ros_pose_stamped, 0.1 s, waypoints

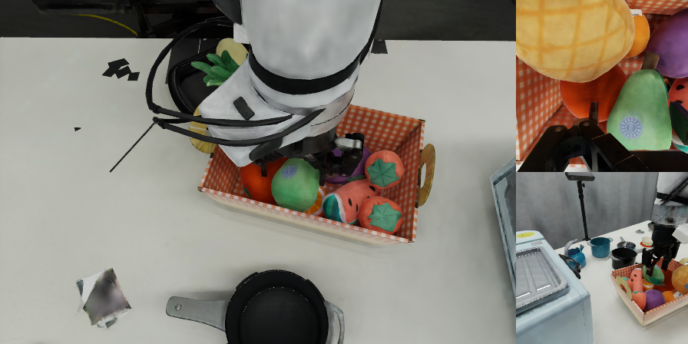R 567 151 95, -5 5 -100, 20 98 3, 69. Camera 797 104 555, -45 0 -89, 1 100 0
pose: {position: {x: 0.5669, y: 0.1515, z: 0.0948}, orientation: {x: -0.100, y: -0.994, z: -0.020, w: 0.028}}
gripper: {position: 0.0686}

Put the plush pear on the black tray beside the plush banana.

pose: {position: {x: 0.5768, y: 0.1510, z: 0.0840}, orientation: {x: -0.106, y: -0.994, z: -0.013, w: 0.024}}
gripper: {position: 0.0693}
